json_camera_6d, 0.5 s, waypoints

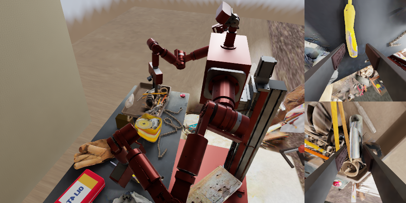R 20 -82 1418, 0 77 63, -29 -60 74, 34. L -61 322 912, 22 60 76, 50 -74 44, 45. Camera 865, -1 -78 -63
{"right": {"position": [0.020, -0.082, 1.418], "rotation": [-0.956, 0.186, -0.227, -0.294, -0.604, 0.740], "gripper": 0.034}, "left": {"position": [-0.061, 0.322, 0.912], "rotation": [-0.835, -0.285, 0.470, 0.502, -0.744, 0.441], "gripper": 0.045}}

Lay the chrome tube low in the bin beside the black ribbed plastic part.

{"right": {"position": [0.018, -0.082, 1.419], "rotation": [-0.957, 0.185, -0.224, -0.291, -0.606, 0.741], "gripper": 0.013}, "left": {"position": [-0.061, 0.322, 0.911], "rotation": [-0.834, -0.279, 0.475, 0.500, -0.746, 0.439], "gripper": 0.046}}
